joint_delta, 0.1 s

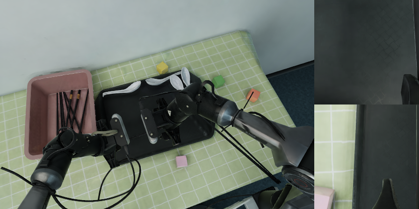R joints 30 107 -79 18 55 -70, 328 -54 108, 7 33 -94, 100 1 8, 49. L joints -18 105 -67 -40 47 97, 331 72 90, 7 -52 -85, -100 0 -9, 4. Camera 154 21 758, 36 -13 -92, -35 -94 0

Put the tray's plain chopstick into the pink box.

R497498502501501497502 L504495499503505499496
